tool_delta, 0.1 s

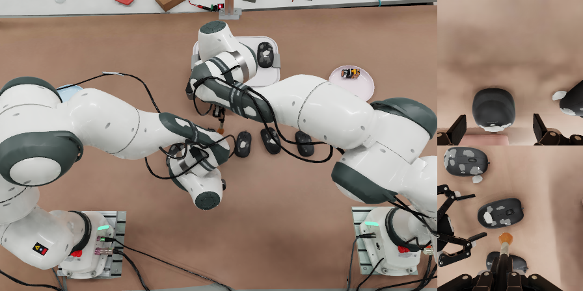R -16 905 420, 4 96 -26, 19 25 95, 14. L -76 1017 340, -6 73 68, -100 -3 -6, 85. Camera 1053, -3 95 32, 100 3 0

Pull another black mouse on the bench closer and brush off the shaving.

R500500500500500500486 L506493515503498499501
